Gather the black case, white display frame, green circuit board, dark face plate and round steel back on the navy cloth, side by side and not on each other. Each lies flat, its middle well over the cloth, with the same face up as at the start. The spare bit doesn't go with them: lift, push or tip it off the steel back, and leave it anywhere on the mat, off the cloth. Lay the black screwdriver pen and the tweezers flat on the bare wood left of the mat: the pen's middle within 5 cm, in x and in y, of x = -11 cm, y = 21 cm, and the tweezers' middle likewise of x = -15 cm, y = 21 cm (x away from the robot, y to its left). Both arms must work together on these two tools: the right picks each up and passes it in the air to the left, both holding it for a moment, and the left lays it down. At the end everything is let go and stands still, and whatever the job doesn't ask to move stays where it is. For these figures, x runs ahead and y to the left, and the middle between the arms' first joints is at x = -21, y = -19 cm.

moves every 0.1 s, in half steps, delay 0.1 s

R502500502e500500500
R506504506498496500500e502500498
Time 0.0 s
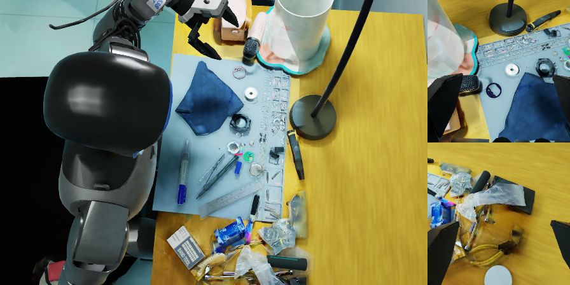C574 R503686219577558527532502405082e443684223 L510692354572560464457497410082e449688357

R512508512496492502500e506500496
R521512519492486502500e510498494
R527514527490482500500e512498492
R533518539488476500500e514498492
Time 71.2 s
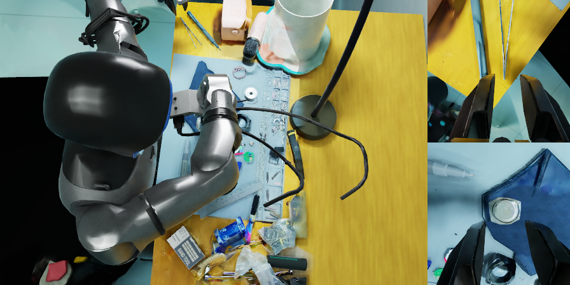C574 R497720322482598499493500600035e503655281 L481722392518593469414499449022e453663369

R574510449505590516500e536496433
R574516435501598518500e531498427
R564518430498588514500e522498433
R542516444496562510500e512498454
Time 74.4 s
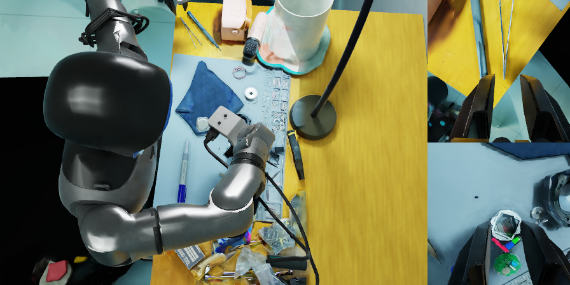C574 R513729310477596518562500578025e509659267 L481722392518593469414499449022e453663369

R500502496498498500489
R498492496
R498484496
R500462500
R502444504
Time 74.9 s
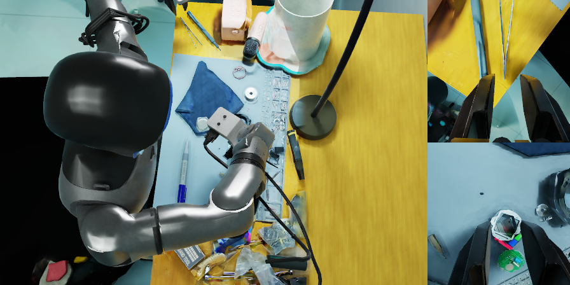C574 R513728308477596515561502579025e509658267 L481722392518593469414499449022e453663369

R498456508
R494478508
R496492508
R500492508
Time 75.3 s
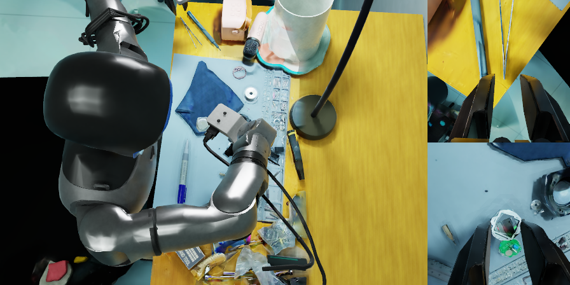C574 R513723308477596515561502579025e510653266 L481722392518593469414499449022e453663369

R500492508
R500492508
R502494506
R502496504
hold
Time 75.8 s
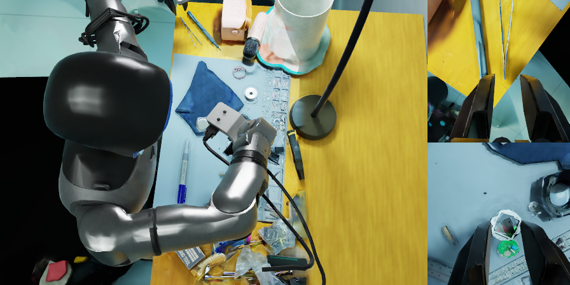C574 R513722309477596516561502579025e510653266 L481722392518593469414499449022e453663369

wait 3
R498498512502504500490e498500506
R495496542506516500490e495502522
R487494577510532498490e488504544
R473494597512544498490e478506561
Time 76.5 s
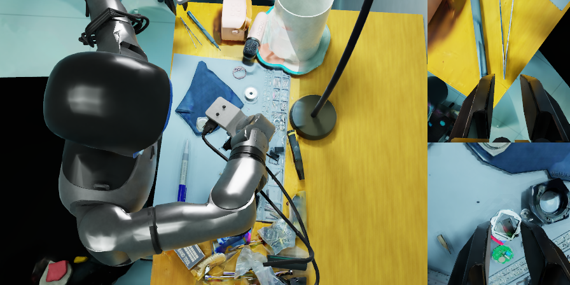C574 R512722314478595520565499576025e509653269 L481722392518593469414499449022e453663369

R461498595506552500490e470508567
R447504578498552504490e462510569
R442510552492546504490e462510561
R445512528486536504490e466510547
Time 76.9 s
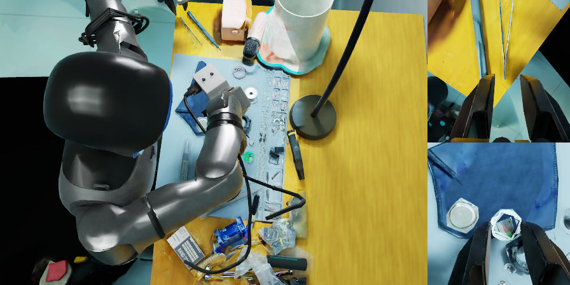C574 R503721331484595528582497557025e503655281 L481722392518593469414499449022e453663369

R462510509488526502490e477508529
R484506501492514500490e488504512
R498504496496506500490
hold
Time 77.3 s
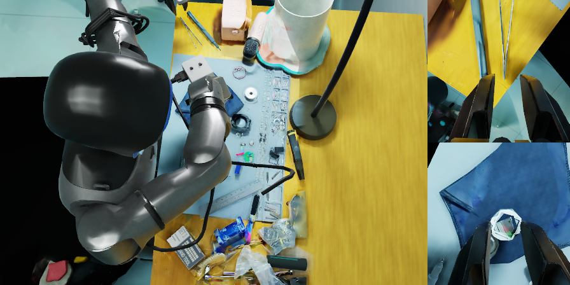C574 R496722333487596525589501546025e499655286 L481722392518593469414499449022e453663369

hold
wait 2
R500508498
R500512500
R500518500
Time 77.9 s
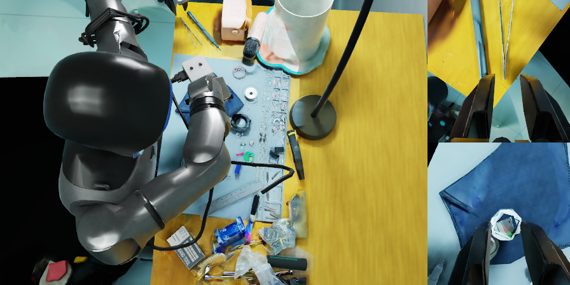C574 R496723333487596525589501545025e499656286 L481722392518593469414499449022e453663369

R502520500
R502520498
R502516498
R502512498
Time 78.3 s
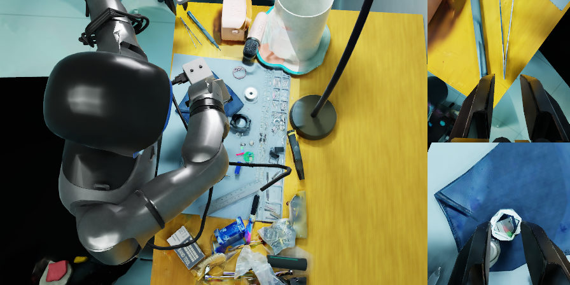C574 R496726333486596524590502544025e498658287 L481722392518593469414499449022e453663369

R502508500500500498514
R502506500500500500511
R500504500500500500507
hold
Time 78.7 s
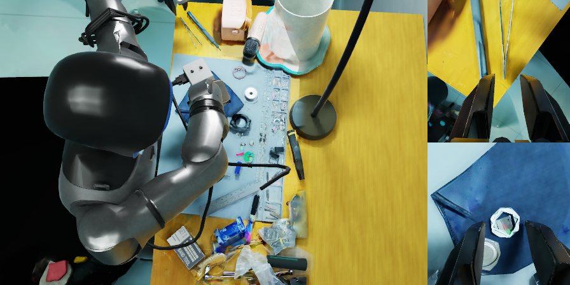C574 R496727333486596524590501544035e498659287 L481722392518593469414499449022e453663369

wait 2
R500494498
R500486498
R498468500
R498456500
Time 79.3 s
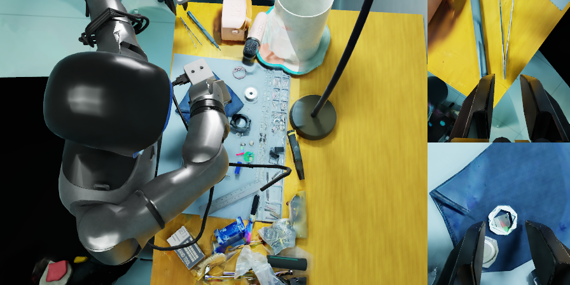C574 R497725333487596524590501544035e498658287 L481722392518593469414499449022e453663369

R496466500
R494484500
R496496500
hold
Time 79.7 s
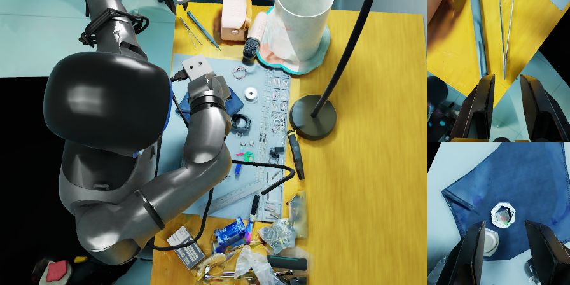C574 R496721333487596524589501545035e499654286 L481722392518593469414499449022e453663369

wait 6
R504498500502498498500e502498498
R516498503506492492500e504496496
R532496509509484484500e506496494
R548496512513474476500e508494492
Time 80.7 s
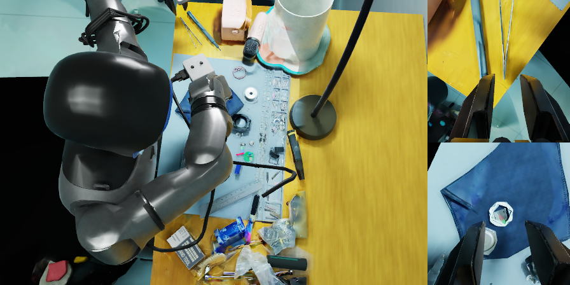C574 R498720333488596526589499546035e500654285 L481722392518593469414499449022e453663369

R558494510515464469500e510492488
R560492506513454466500e511490484
R558492498509444462500e513488482
R554496488505436462500e513486482
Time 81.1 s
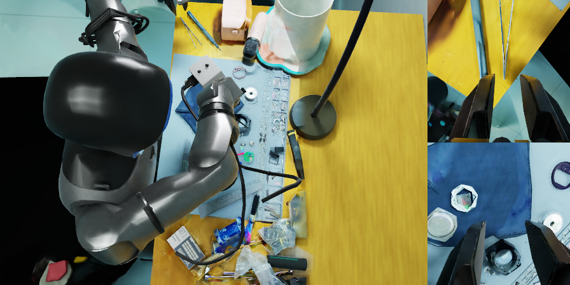C574 R508719335498595532575480563035e502652283 L481722392518593469414499449022e453663369

R545500474497430464500e513484480
R535506457487426468500e513486478
R526512441479426471500e513486478
R521518425471426475500e511484478
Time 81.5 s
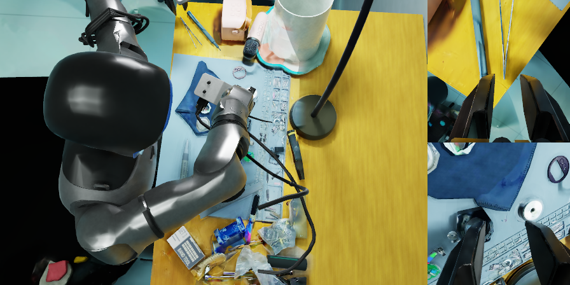C574 R516719330504595532539469587035e504649279 L481722392518593469414499449022e453663369

R519522411465430479500e509484480
R517522403461438485500e509486480
R517520401462446489500e507488482
R515516409466456491500e505490484
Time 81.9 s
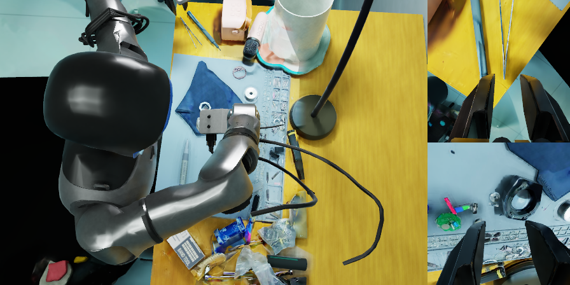C574 R519721316505599516499484599035e506647275 L481722392518593469414499449022e453663369

R513510425470466493500e504490488
R510506448478478495500e502494494
R507504472488488496500e500496498
R505502484494496498500
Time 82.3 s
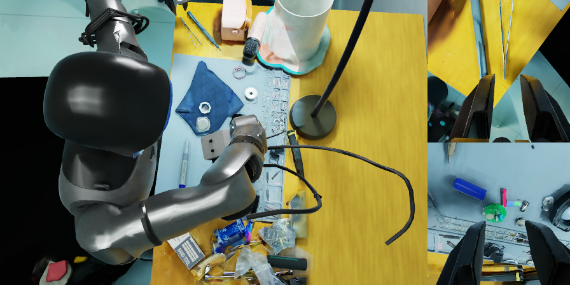C574 R520723305506600503481498598035e507646273 L481722392518593469414499449022e453663369

R506500490
R506500492
R508500494
R508500494
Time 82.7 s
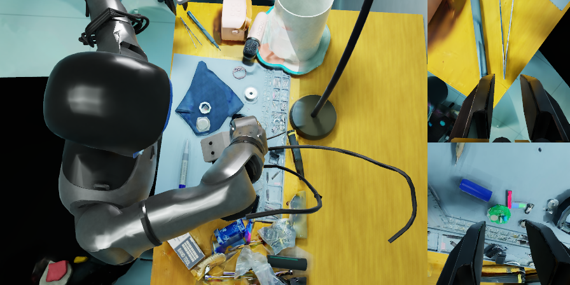C574 R520723304506600502480499598035e507646273 L481722392518593469414499449022e453663369

R506500496
R506500498
R504500498
hold
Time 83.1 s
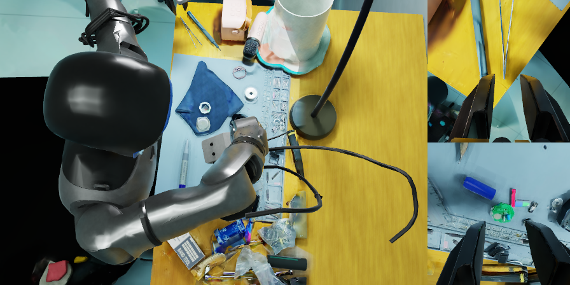C574 R521723304507600501480500598035e507646273 L481722392518593469414499449022e453663369

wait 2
R500506500
R502514500
R504522502
R504528500
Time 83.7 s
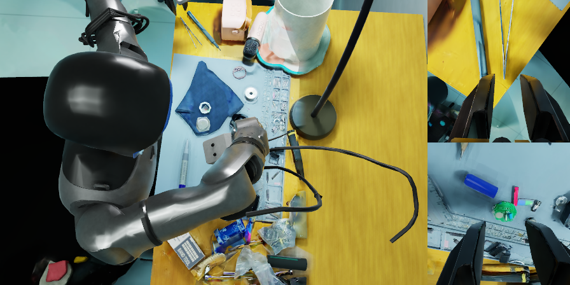C574 R522724304507600501480501598035e507647273 L481722392518593469414499449022e453663369

R502522502
R502518500
R500518500
R498516500
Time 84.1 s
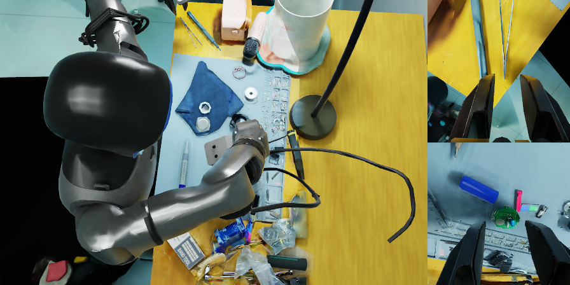C574 R522728304507600501480501598035e507650274 L481722392518593469414499449022e453663369

R498512502
R498508502
R498506502
R496504500
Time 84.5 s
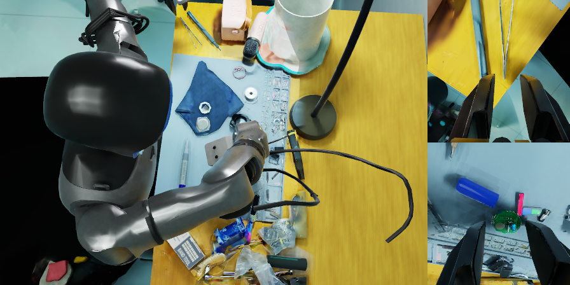C574 R523729304508600501480501598035e507651274 L481722392518593469414499449022e453663369

R496504500
R496506500500500502493
R496506500500500502493
R496504498
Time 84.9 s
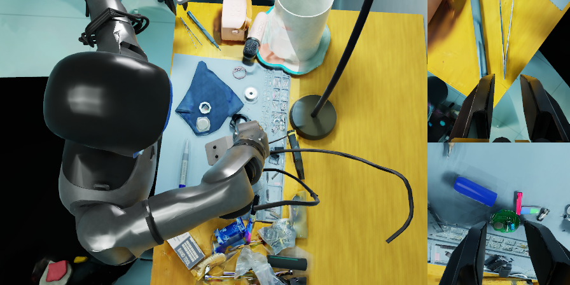C574 R523729304507600502479500598031e507651274 L481722392518593469414499449022e453663369

R496504496
R496504496
R496504496
R496504496498500500483
R496504496498500500483
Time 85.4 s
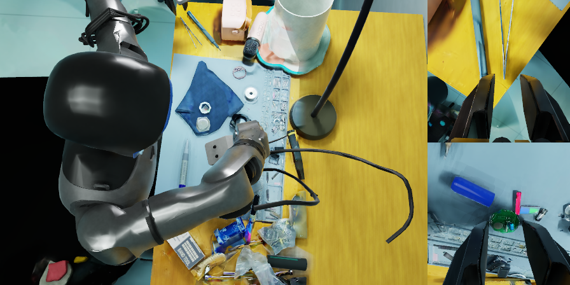C574 R523729305507600502479499598027e507651274 L481722392518593469414499449022e453663369

R496504494498500500487
R498504496498500500487
R498504496498500500487
R500498496
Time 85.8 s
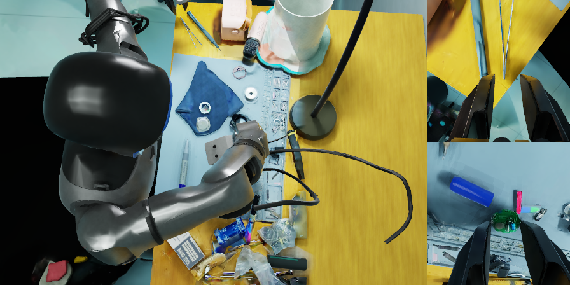C574 R523729305508600502480499598025e507651274 L481722392518593469414499449022e453663369

R498494496
R498486498
R500478502
R502462506
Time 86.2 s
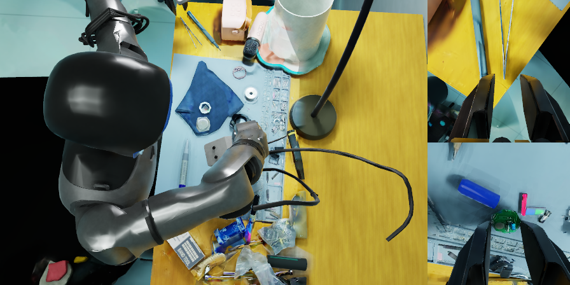C574 R522729303508600500479502598025e507650274 L481722392518593469414499449022e453663369

R500452506
R498466506
R494484508
R498492508
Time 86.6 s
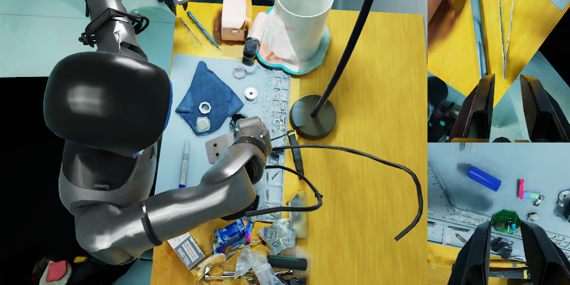C574 R523723303508600500479502598025e507646273 L481722392518593469414499449022e453663369

R500492508
R500494508
R502492508
R502494506
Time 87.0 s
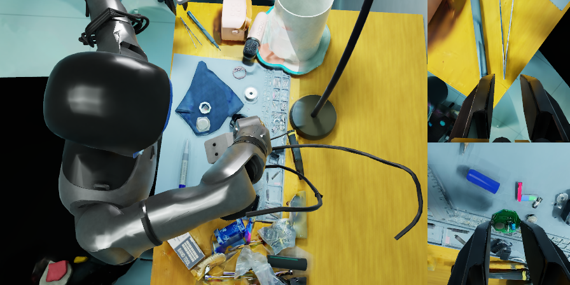C574 R522723304507600500479502598025e507646273 L481722392518593469414499449022e453663369

R502496504
hold
hold
R500498508e500500502
R495498526504502496490e494504512
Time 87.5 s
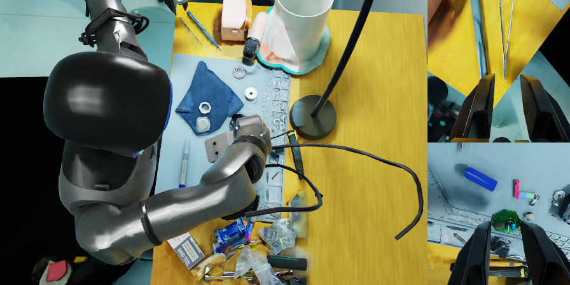C574 R523722304507600501479501598025e507646274 L481722392518593469414499449022e453663369

R484498555508504492490e489508526
R469498577510508490490e481512541
R453498590510514492490e474516549
R437498592510518496490e468520553
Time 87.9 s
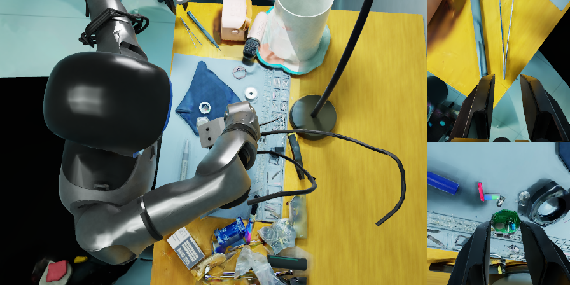C574 R519722314512599504481498598025e504647279 L481722392518593469414499449022e453663369

R425496587508524498490e462522553
R414498571504528502490e458522552
R406500553498530506490e456522546
R403504535494528510490e457522540
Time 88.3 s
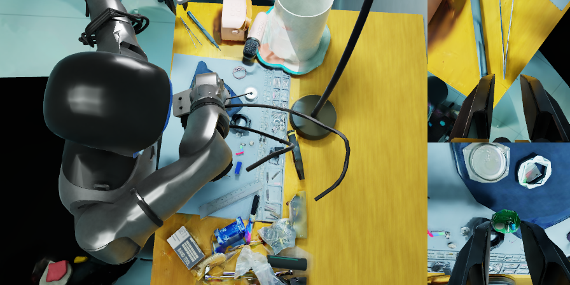C574 R504722329513599505493496600025e498651288 L481722392518593469414499449022e453663369

R413504519492526510490e463518531
R428504509492522510490e471514521
R452502502494514508490e482510513
R476500501498508504490e492506504
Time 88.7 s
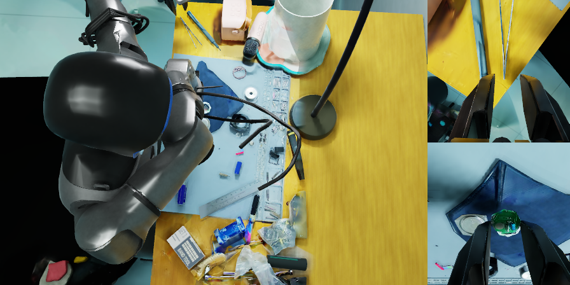C574 R490723332509600499506500600025e491653294 L481722392518593469414499449022e453663369

R490500500
R492502500
R490504498
R490504498
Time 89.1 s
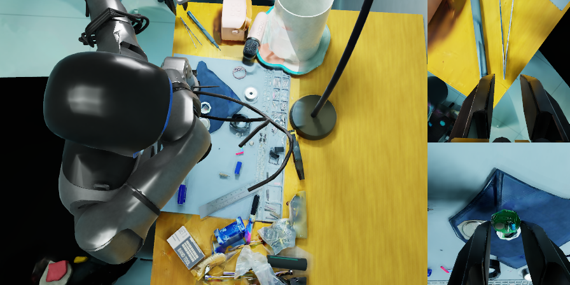C574 R489722332509600499509501600025e490654294 L481722392518593469414499449022e453663369

R492502498
R494502500
hold
hold
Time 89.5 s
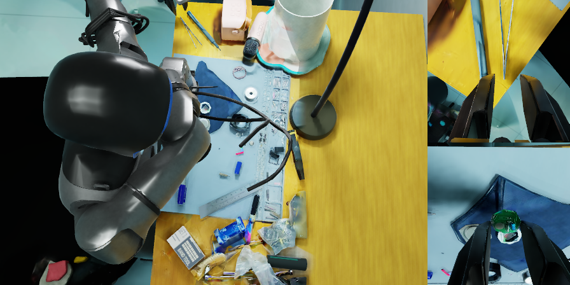C574 R487723332508600498509501600025e490654294 L481722392518593469414499449022e453663369

hold
hold
R500506500
R500512500
R504518500
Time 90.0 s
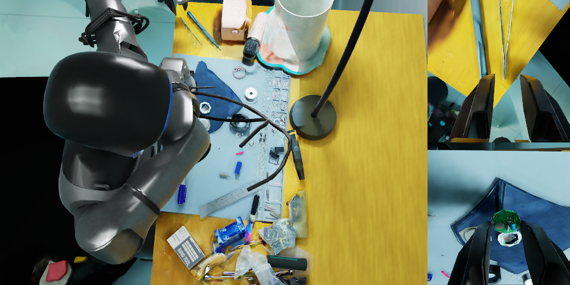C574 R487723332507600498509501600025e490655294 L481722392518593469414499449022e453663369

R506518500
R506516500
R506512500
R504510500
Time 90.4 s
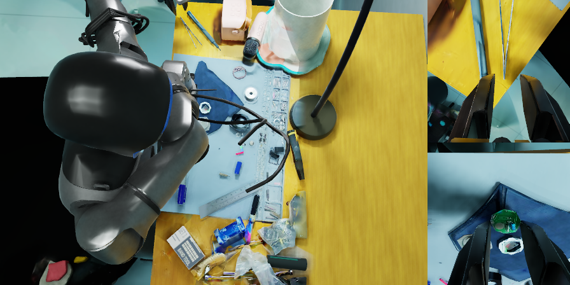C574 R487726332507600498509501600025e489657295 L481722392518593469414499449022e453663369

R504506500500500498514
R504504500500500500509
R504502500500500500505
hold
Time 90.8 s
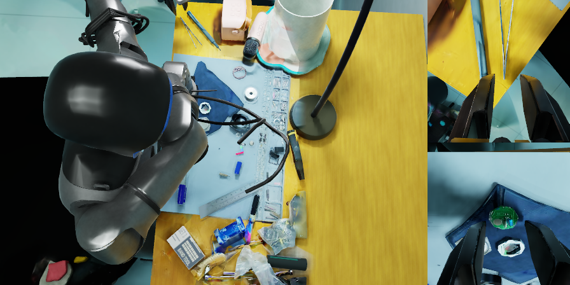C574 R487727332507600498509501600035e489658295 L481722392518593469414499449022e453663369

hold
hold
R502492500
R502484500
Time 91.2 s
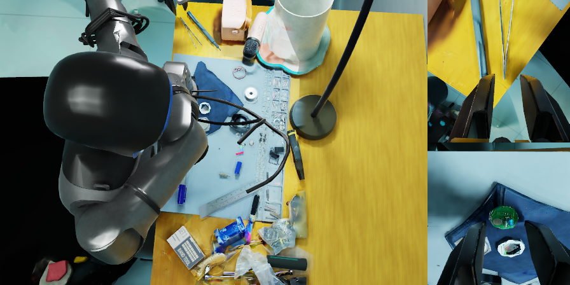C574 R487727332507600498509501600034e489657295 L481722392518593469414499449022e453663369

R500468500500500500520
R496474500500500500520
R494486500500500502511
R494496500
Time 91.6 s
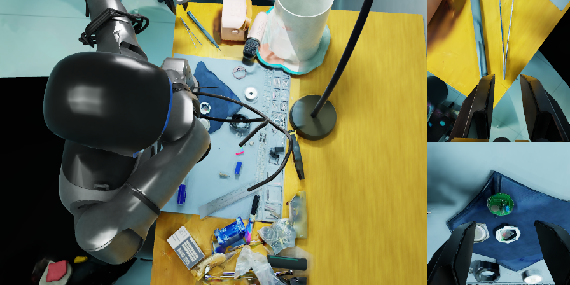C574 R488723332508600499509500600053e490655294 L481722392518593469414499449022e453663369

hold
hold
R498498502502502502500e502498498
R494496510508510508500e506500496
R491494522519520515500e510502494
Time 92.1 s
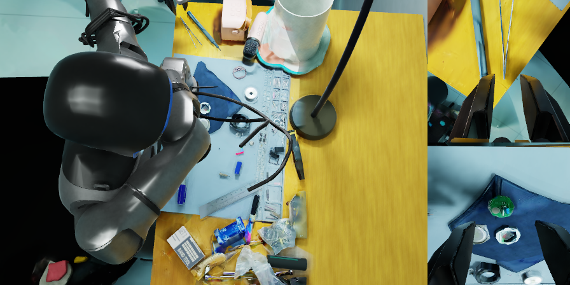C574 R487723332507600499509500600053e490655294 L481722392518593469414499449022e453663369

R491490536527532521500e516504489
R494486544533542527500e517506485
R500478552539554529500e521508481
R516472553543564531500e525510477
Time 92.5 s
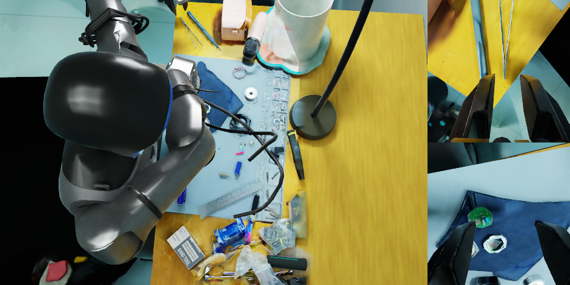C574 R487721339496599516531486594053e493655292 L481722392518593469414499449022e453663369

R526470549541570531500e527514475
R539470539537576531500e525516473
R553472526533582529500e525518469
R564478508525584527500e525520467
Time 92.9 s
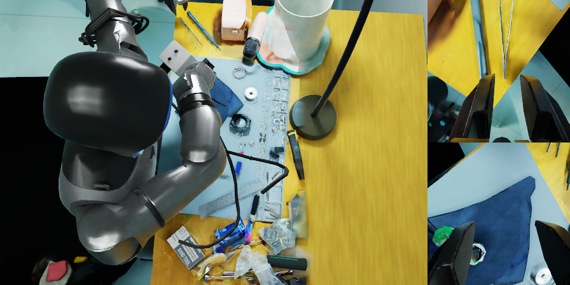C574 R494717346492590543572475565053e498658287 L481722392518593469414499449022e453663369

R568488490517584525500e523522465
R565496472509580524500e521524465
R560504456503576524500e519524463
R550510446497568522500e517524463
